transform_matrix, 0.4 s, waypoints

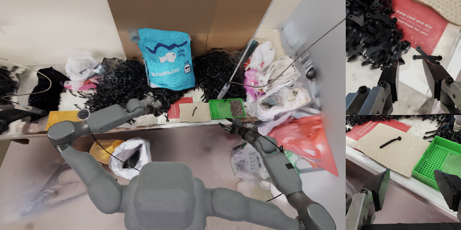R 457 -335 154, 64 50 -59, 61 -79 -1, 59. L 535 74 89, 32 -39 -86, -76 -65 1, 30. Camera 34 -12 1203, 40 0 -92, 4 -100 2
right matrix: 0.467 0.615 0.636 0.457 0.359 -0.789 0.499 -0.335 0.808 -0.005 -0.589 0.154; gripper: 0.059
left matrix: 0.568 -0.758 0.320 0.535 -0.652 -0.652 -0.388 0.074 0.502 0.012 -0.865 0.089; gripper: 0.030

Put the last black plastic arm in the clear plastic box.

right matrix: 0.466 0.615 0.636 0.457 0.359 -0.788 0.499 -0.335 0.808 -0.005 -0.589 0.154; gripper: 0.060
left matrix: 0.696 -0.594 0.404 0.557 -0.514 -0.804 -0.298 -0.049 0.502 0.000 -0.865 0.083; gripper: 0.031
